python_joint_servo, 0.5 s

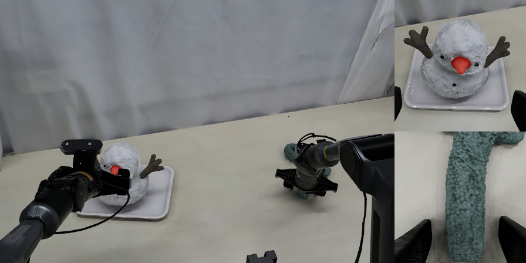R joints 2 118 -61 -39 23 69, 411 -345 19, 32 -24 -91, -55 -84 3, 62. L joints -17 78 -48 -5 14 3, 374 199 230, 75 -20 -64, -26 -96 -1, 100. Camera -255 104 896, 73 -15 -66, -20 -98 0
right.servo_j([0.035, 2.064, -1.062, -0.681, 0.401, 1.204])
right.gripper.move(0.062)
left.servo_j([-0.293, 1.365, -0.835, -0.079, 0.240, 0.060])
left.gripper.move(0.100)

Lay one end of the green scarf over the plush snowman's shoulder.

right.servo_j([0.029, 2.099, -1.056, -0.759, 0.356, 1.284])
